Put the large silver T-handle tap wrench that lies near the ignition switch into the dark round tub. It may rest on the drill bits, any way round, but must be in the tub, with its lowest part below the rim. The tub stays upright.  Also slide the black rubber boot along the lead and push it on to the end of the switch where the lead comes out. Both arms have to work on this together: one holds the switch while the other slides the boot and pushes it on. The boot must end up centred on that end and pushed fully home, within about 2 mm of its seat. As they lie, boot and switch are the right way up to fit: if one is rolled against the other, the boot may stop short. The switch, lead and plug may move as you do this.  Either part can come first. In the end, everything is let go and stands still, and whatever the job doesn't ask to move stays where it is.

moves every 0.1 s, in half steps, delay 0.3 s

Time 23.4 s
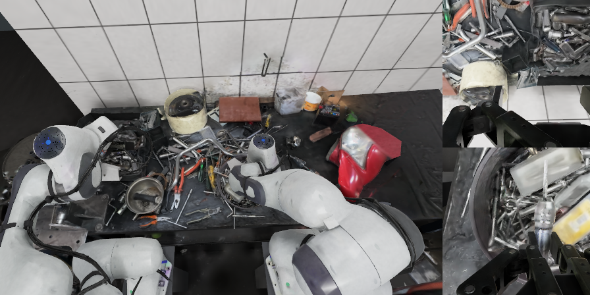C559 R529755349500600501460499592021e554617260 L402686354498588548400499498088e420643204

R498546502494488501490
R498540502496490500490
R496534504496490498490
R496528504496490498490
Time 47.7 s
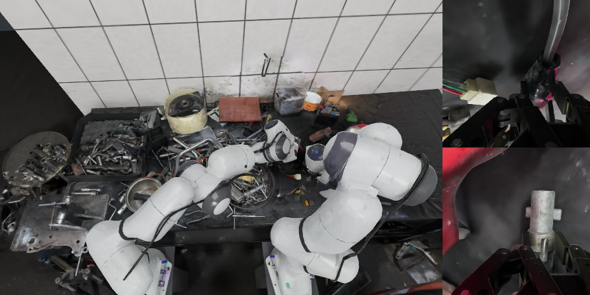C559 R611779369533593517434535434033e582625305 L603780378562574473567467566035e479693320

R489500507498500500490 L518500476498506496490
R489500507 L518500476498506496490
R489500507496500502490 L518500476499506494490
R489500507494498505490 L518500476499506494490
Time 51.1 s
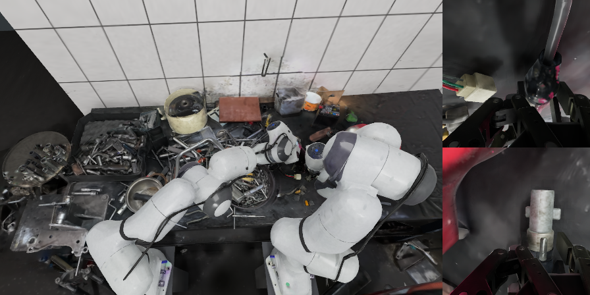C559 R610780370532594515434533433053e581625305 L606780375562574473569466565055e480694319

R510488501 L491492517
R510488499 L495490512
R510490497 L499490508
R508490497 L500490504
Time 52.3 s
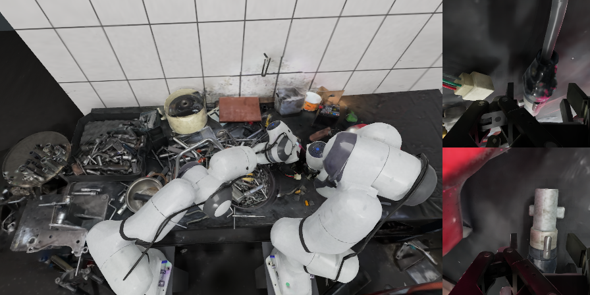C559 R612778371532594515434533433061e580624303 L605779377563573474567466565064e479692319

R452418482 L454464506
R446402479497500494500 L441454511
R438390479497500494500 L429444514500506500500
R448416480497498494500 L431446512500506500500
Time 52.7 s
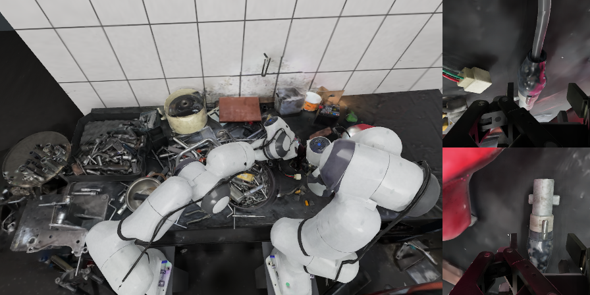C559 R607768372529594517433533433061e574620294 L601773381563574475566466567064e477687321

R464446479497498494500 L440454503500508500500
R480478476495500494500 L455466492500508498500
R490500479494502499500 L468478483500508498500
R493508487494502499500 L476486480498508498500
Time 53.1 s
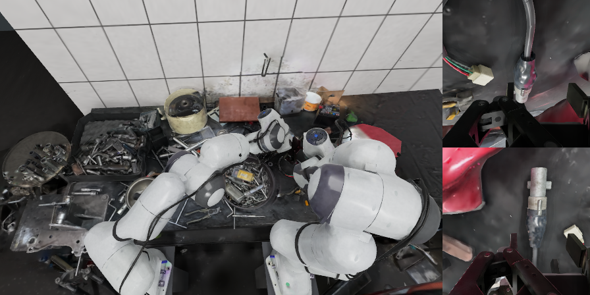C559 R600754372531593518434535433061e566616281 L593766387563574476566466567064e473678323

R493508491 L480490482498508498500
R493506495 L483488485500508498500
R494504499 L483486487500508498500
R496502500 L483486487500508498500
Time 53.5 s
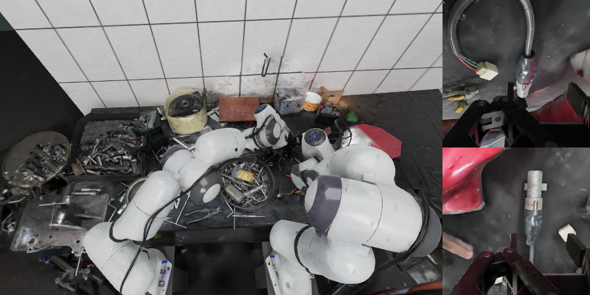C559 R600754369532593517434534433061e564616276 L589763387562574476566467567064e470672323

R498502502 L485488485500508498500
L489492485500508498500
L492496483500508498500
L494498482500508498500
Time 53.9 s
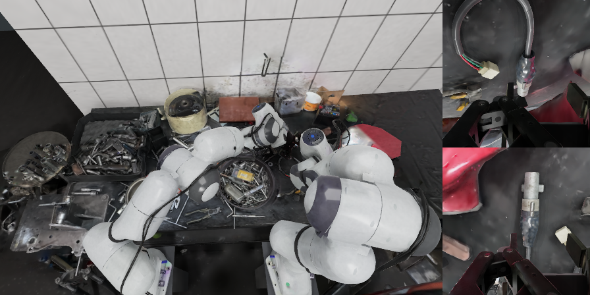C559 R599754369532593515435534432061e564616276 L587761388562574476566467567064e469671323

L494500482500508498500
L494500482500508496500
L495498484498506498500
L495496490
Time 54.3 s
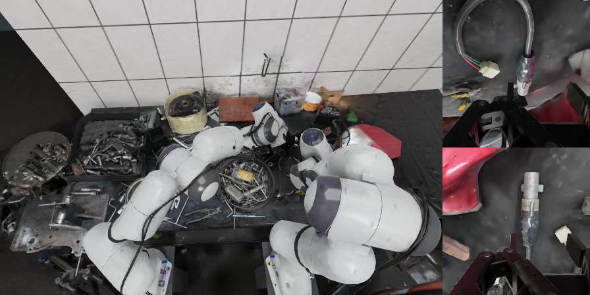C559 R599754369532593515434534433061e564616276 L587761388562574475566467567064e469670323

L498496496
hold
hold
hold
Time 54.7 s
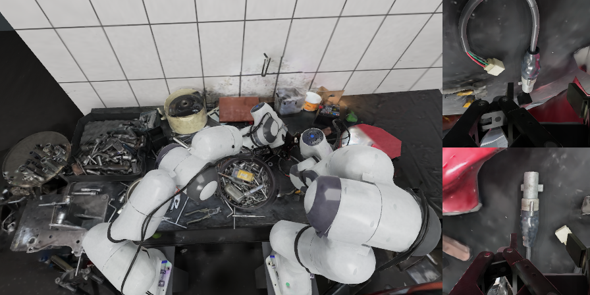C559 R599754369532593515434534433061e564616276 L586760386562574473568467565064e468669324

hold
hold
hold
hold
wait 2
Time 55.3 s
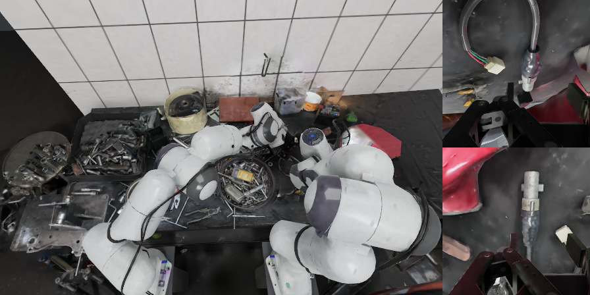C559 R599754369532593515434534433061e564616276 L586760386562573473568467565064e468669324

hold
hold
hold
hold
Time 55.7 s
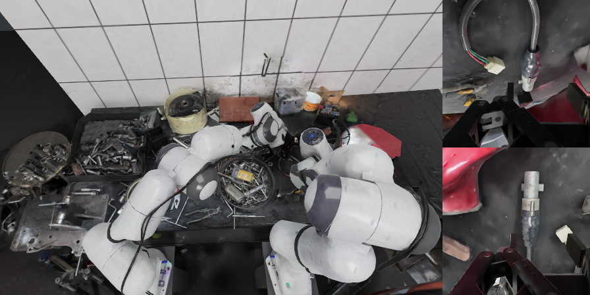C559 R599755369532594515434534433061e564616277 L586760386562573473568467565064e468669324

hold
hold
hold
hold
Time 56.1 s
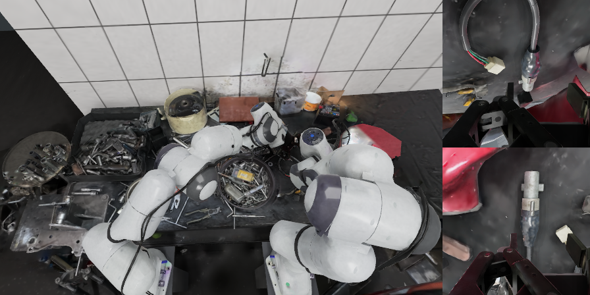C559 R599755369532594515434534433061e564616277 L586760386562573473568467565064e468669324

done
